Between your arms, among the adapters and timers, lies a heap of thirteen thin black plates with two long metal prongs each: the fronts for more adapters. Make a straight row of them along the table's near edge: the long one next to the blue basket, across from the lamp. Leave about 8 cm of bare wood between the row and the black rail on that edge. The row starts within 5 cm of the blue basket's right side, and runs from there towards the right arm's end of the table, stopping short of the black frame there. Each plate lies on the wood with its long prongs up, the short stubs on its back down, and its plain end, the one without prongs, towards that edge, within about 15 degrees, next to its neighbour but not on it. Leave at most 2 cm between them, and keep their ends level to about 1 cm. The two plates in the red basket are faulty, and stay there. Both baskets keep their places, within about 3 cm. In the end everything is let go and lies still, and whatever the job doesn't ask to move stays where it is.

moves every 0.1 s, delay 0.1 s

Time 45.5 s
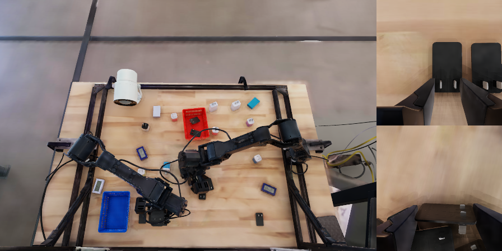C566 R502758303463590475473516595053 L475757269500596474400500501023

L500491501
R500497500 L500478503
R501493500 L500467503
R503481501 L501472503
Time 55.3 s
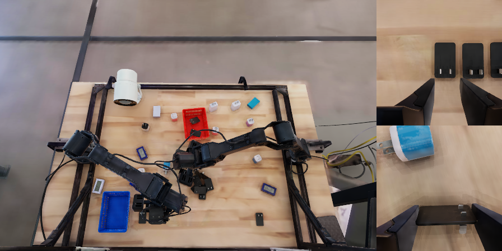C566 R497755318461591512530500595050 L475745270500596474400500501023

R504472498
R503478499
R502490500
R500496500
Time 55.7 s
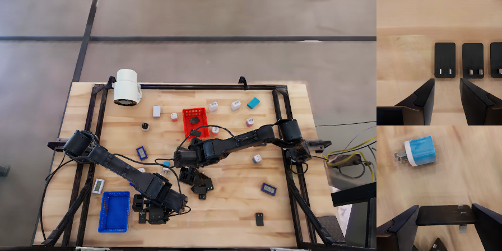C566 R498746317461591512530501595050 L475745270500596474400500501023

hold
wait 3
R497502502
R494504503501500499500
R494515503
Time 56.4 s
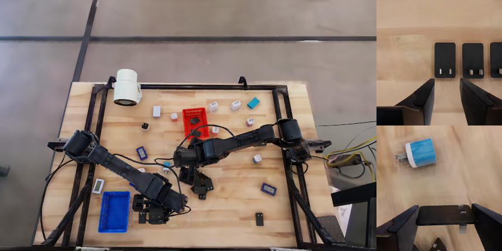C566 R497747318461591512531500595050 L475745270500596474400500501023

R496523502
R499526501
R500521500
R500513500
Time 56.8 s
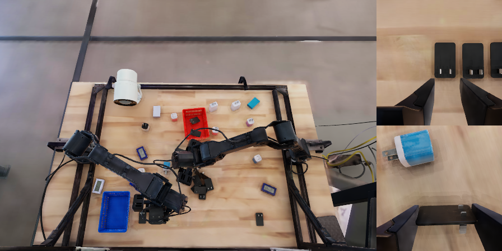C566 R496756319461591513531500595050 L475745270500596474400500501023

R500507500
R500502500501500499514
R500502500501500499513
R500500500500500500510
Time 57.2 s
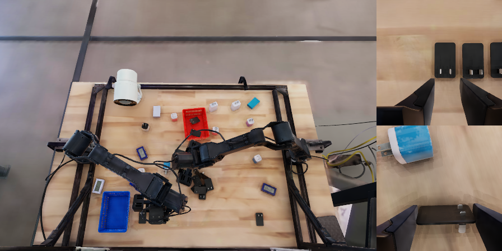C566 R496757319462592513531499595061 L475745270500596473400500501023

hold
hold
hold
hold
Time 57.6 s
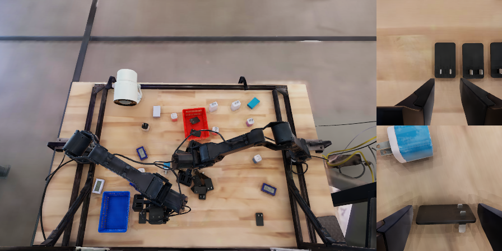C566 R496758319462592513531499595062 L475745270500596473400500501023

R500495500
R501491499
R503478499
R505469499
R504473499
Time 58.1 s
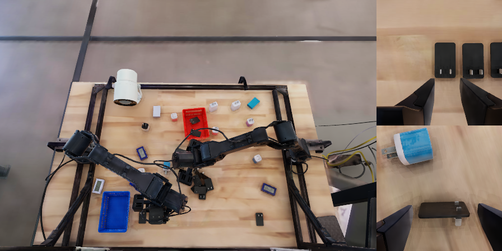C566 R497750318462592513530499595062 L475745270500596473400500501023

R503484499
R502494500
R500498500
hold
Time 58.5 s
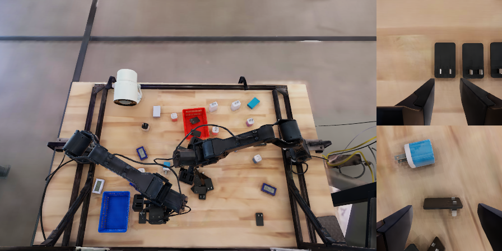C566 R497746318462592513530499595062 L475745270500596474400500501023

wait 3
R504502499
R507503499
R508503498499500501500
R507503498
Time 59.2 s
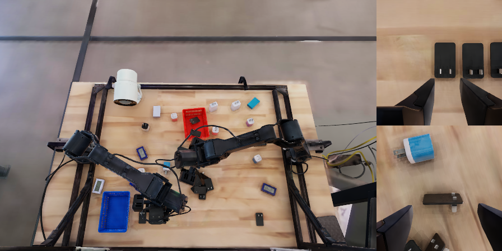C566 R500747317462592513530499595062 L475745270500596474400500501023

R505501498
hold
hold
hold
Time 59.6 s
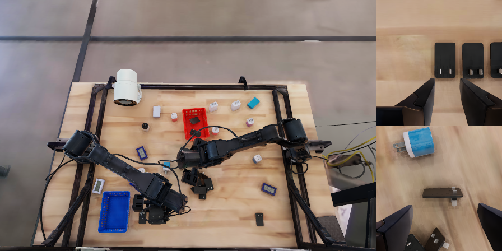C566 R501747317461591513530500595062 L475745270500596474400500501023

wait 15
R497505500
R495509501
R492516502500501501500
R489521502
R490520503
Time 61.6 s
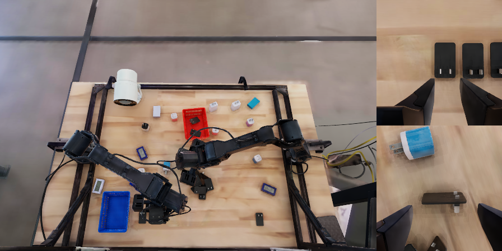C566 R499751317461591513531500595062 L475745270500596474400500501023

R491517502
R494511502
R496508500
R499504501500500500481
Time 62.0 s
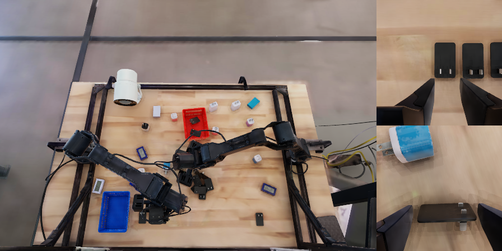C566 R496757318461591513531500595062 L475745270500596474400500501023

R499501500500500501481
R500500501500500500488
R500500500500500500494
R500499500500500500494
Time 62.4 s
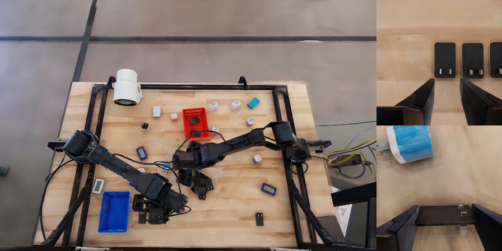C566 R496758319461591513532500595050 L475745270500596474400500501023

R499500500500500500494
R501497499500499500504
R501493499
R504482500
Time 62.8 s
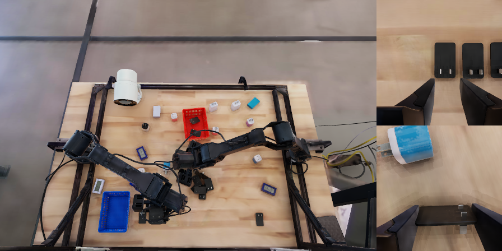C566 R496757318460591513531500595050 L475745270500596474400500501023

R504471499
R504472498
R504480499
R502491500
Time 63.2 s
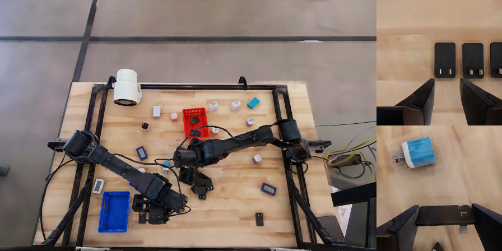C566 R497747318460591512530500595050 L475745270500596474400500501023

R500496500
hold
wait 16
R498503501
R495506502501500499500
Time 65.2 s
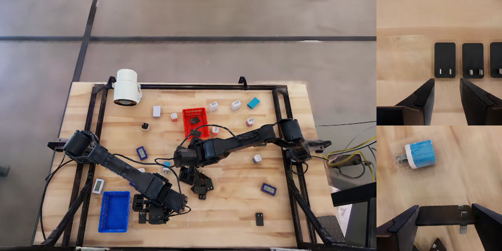C566 R497746318460591513530500595050 L475745270500596474400500501023

R496516502
R496524501
R499526501
R500521501
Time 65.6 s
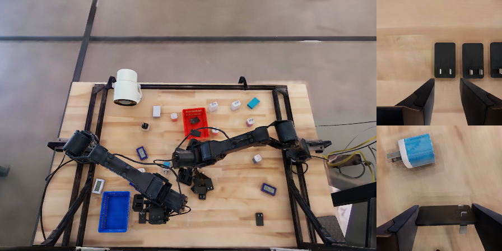C566 R496754318461591513531500595050 L475745270500596474400500501023

R500513500
R500508501
R500503501501500499514
R500501500501500499513
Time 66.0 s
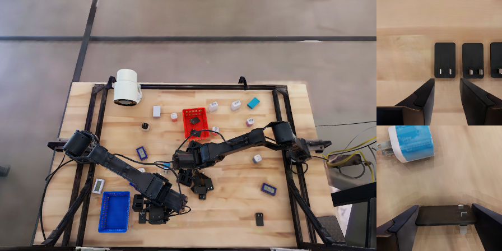C566 R496758318461591513531500595051 L475745270500596474400500501023

R500499501501500500510
hold
hold
hold
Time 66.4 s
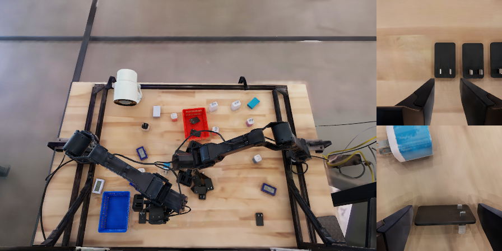C566 R496758319462591514531498595062 L475745270500596474400500501023

hold
R501496499
R502491499
R503478498
R505469498
R504473498
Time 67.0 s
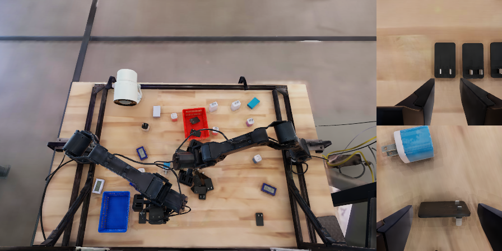C566 R497752318462591514530498595062 L475745270500596474400500501023

R502483500
R501494500
R500497500
hold
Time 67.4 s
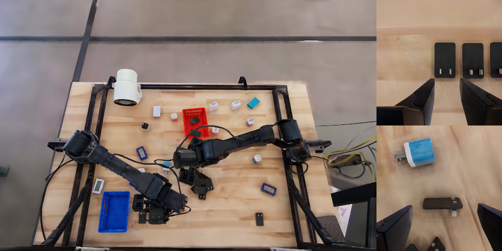C566 R498746318462591514530498595062 L475745270500596474400500501023

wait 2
R503501499499501500500
R505501497
R507502497498501501500
R508502496
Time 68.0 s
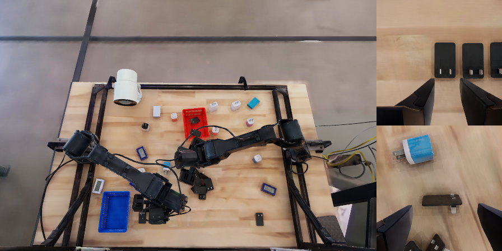C566 R500746317461591514531499595062 L475745270500596474400500501023

R504501497
hold
hold
hold
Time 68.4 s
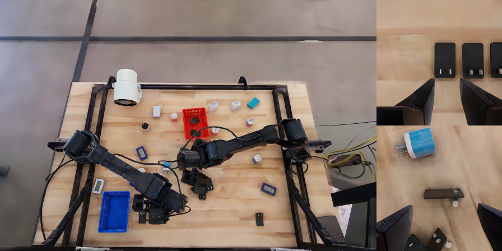C566 R501747317461591513531500595062 L475745270500596474400500501023

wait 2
R498504500
R496508501
R493516502
R491522504500499500500
R491522503
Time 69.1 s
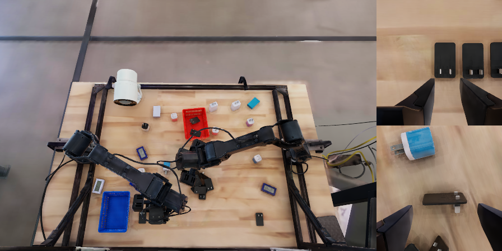C566 R498752317460591513532500595062 L475745270500596474400500501023

R493519503
R496512502
R497507501
R499504501500500499481
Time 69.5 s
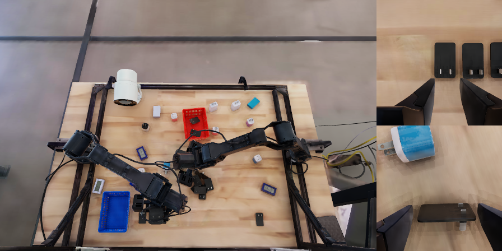C566 R496757318460591513531500595062 L475745270500596474400500501023

R500502500500500499481
R500501501500500500488
R500501501500500500494
R500500500500500500494
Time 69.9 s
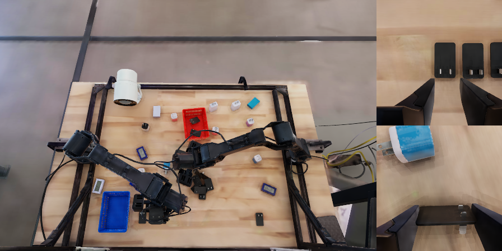C566 R496758318461591513531500595050 L475745270500596474400500501023

R501500500500500500494
R501496500500500500504
R501492500
R503480499
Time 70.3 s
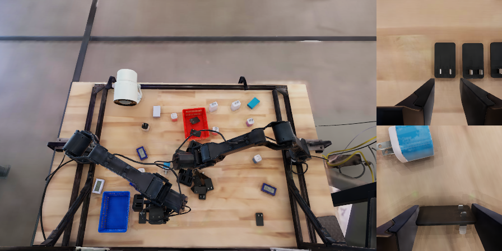C566 R496757318461591513531500595050 L475745270500596474400500501023

R505471499
R504474498
R503480499
R502491499
